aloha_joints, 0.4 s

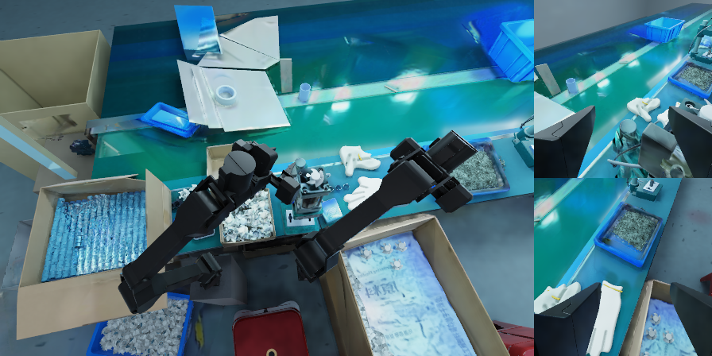R joints -60 77 102 -65 0 1, 167 -460 380, 38 -67 -63, -87 -49 -1, 56. L joints -53 60 80 -39 -8 -2, 215 -82 408, 67 -67 -32, -71 -71 -1, 60. Camera -123 -30 966, 46 -2 -89, -6 -100 -1
[-0.925, 1.056, 1.402, -0.675, -0.135, -0.039, 0.70, -1.055, 1.337, 1.783, -1.135, 0.003, 0.011, 0.65]

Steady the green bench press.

[-1.198, 1.100, 1.340, -0.549, -0.213, -0.062, 0.70, -1.055, 1.337, 1.783, -1.135, 0.003, 0.011, 0.65]
